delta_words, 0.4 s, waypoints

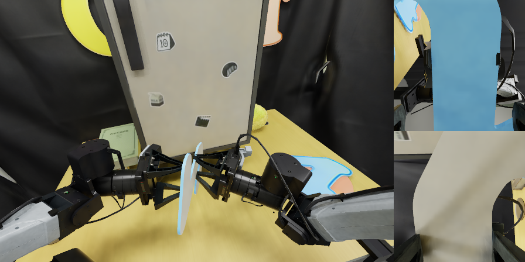R -15 313 304, -90 -11 42, -11 99 4, 58. L -61 315 270, 99 9 8, 9 -100 -4, 89. Camera 550, -4 56 83, 100 7 0

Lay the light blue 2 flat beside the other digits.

R close 40 L right 15 up 2 away 3 tipaway 1 tipright 2 close 1
